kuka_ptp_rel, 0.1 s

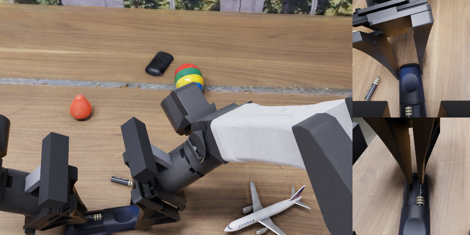R joints 36 118 76 -24 -48 -61, 293 82 15, -22 76 -61, 96 29 2, 39. L joints 6 83 40 -33 51 87, 269 173 43, 24 -76 -61, -97 -14 -21, 13. Camera -121 1 704, 67 4 -74, 6 -100 0

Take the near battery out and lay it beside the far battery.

R: GRIP(0.0)
L: PTP_REL {A1 0.11, A2 -1.09, A3 -1.31, A4 1.22, A5 -0.19, A6 -0.84}
L: GRIP(14.5)
